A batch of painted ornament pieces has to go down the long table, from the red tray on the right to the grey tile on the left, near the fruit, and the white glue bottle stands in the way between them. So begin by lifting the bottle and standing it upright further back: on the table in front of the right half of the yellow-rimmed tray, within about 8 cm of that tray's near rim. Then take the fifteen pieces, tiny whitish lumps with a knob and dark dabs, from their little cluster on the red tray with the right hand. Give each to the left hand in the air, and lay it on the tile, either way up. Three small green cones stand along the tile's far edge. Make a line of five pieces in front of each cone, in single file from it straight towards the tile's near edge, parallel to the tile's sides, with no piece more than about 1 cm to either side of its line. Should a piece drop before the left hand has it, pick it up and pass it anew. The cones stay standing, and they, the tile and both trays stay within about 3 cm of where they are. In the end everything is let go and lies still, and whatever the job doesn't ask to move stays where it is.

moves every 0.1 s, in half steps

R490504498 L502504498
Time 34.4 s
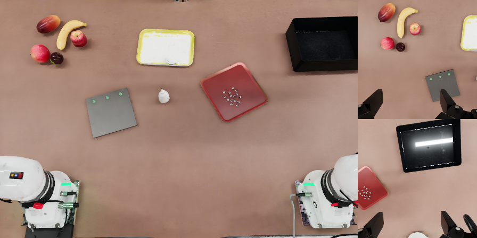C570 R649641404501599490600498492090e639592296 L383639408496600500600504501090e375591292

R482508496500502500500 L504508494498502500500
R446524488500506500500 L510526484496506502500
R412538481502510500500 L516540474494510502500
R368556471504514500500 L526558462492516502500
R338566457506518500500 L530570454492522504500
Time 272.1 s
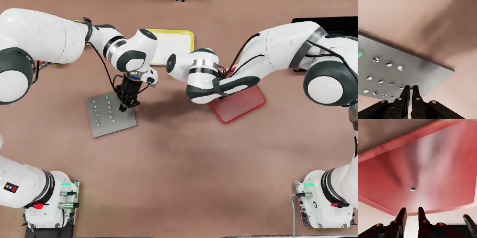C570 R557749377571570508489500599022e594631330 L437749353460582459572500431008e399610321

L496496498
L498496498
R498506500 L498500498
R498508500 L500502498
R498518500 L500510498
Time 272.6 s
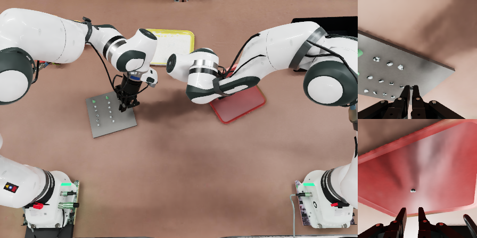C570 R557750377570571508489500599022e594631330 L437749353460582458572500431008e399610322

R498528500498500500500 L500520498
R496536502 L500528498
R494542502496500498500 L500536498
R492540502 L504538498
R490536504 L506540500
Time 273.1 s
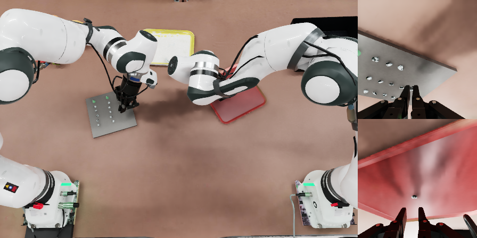C570 R558754377570571507489501599022e594632330 L436751352459581458572500430008e399611322

R488532506 L506540502
R486528508 L508540504
R486526508 L508538504
R484526508 L508536506
R484522508 L506532506
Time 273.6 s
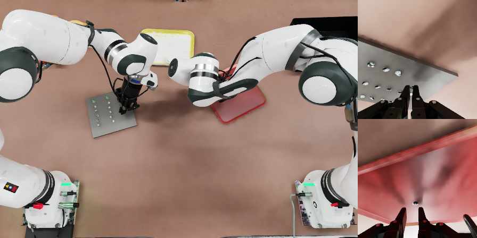C570 R558757377570571507488502599022e593634331 L436754352459581458572500430008e400612323

R486520508 L506528506
R486518510 L506524508
R486516510 L506524508
R486516510 L506522508
R486516508 L506520506
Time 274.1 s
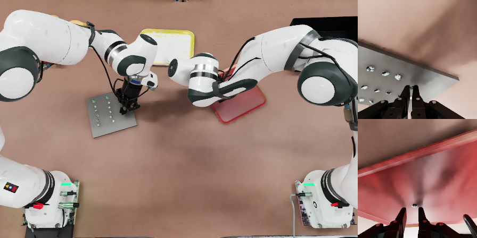C570 R558758377570571507488502599022e593634331 L436755352460582458572500431008e400613324

R488514506 L504514504
R492510504 L504508502
R496504502 L504502502
R498504502 L504498504
L504496504
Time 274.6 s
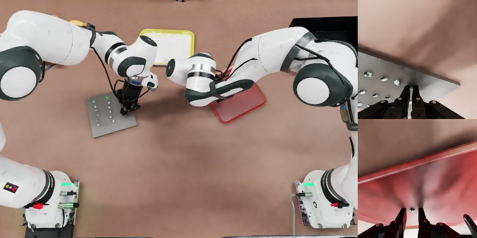C570 R556758378571570507489501599022e591637332 L437757352461582458572499431008e401614325

L502496502
R500504498
R500504498
hold
hold
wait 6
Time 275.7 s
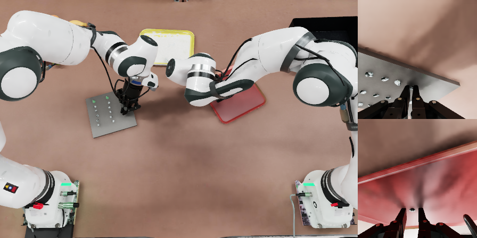C570 R556759378571570507489501599022e591637332 L437757353460582459572500431008e401614325

hold
R500502498500500502478 L500498500500500500514
R500502498500500502478 L500498500500500500509
R500502498500502502479 L500498500500500500509
R502502494498502502492
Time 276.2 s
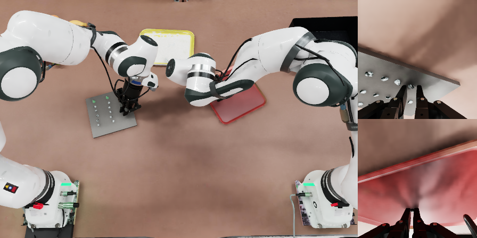C570 R556759378571570508488501599008e591637332 L437757353460582458572500431018e401614325

R502498494498502502492 L502492500
R502494494498502502492 L502486500
R498470494 L506462502500500498500
R494446494 L510440504498500496500
R472412492498502516492 L528416508492494480500
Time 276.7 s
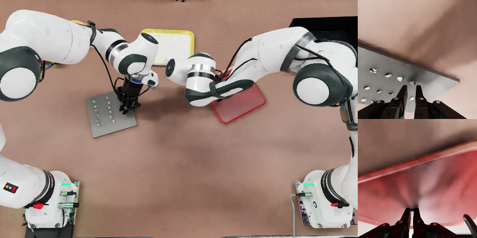C570 R555758379570571508488501599008e592636331 L437754354460581458572500431017e400613324

R452378490498504528492 L546396512484490466500
R424362486494506550492 L562394518472482444500
R410356481492506568492 L570398526464478428500
R402366475492504582492 L578408532461474416500
R404376471493504588492 L584416535459472410500
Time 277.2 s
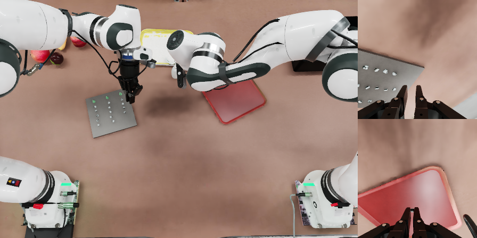C570 R533741379537593504491499600008e602622328 L449736358496580441573462444017e391610324

R406388467493504592492 L590422535457470406512
R406398465493504592492 L598424537455470406512
R404406465493504592492 L606430539455470404512
R402410467495504592492 L610432545455470404500
R400416469495504588492 L610434547455470404500
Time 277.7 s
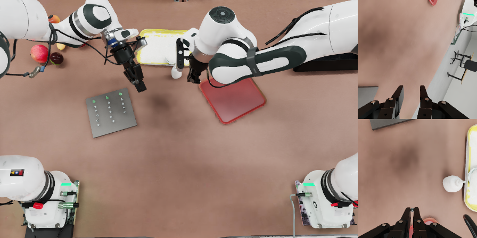C570 R508724376471596500495499600008e619610325 L465721363547549426546415473029e381616333

R400422471495504586492 L608432549457468406500
R408434473496504574492 L596438549463472416500
R410446475494502566492 L584444547468474426500
R432466482492500546492 L566456538478480446500
R450478486492500530492 L552466532486484462500
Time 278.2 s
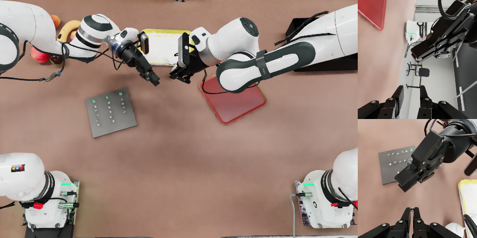C570 R491714374433574501499498600008e628615332 L479713367569508428509400498029e374632344

R472486490494498516492 L542472528494488476500
R482486494496498508492 L538474524498490484500
R490482496 L534478522500492488500
R494482496 L532484520500492490500
R496484496 L528488518498492492500
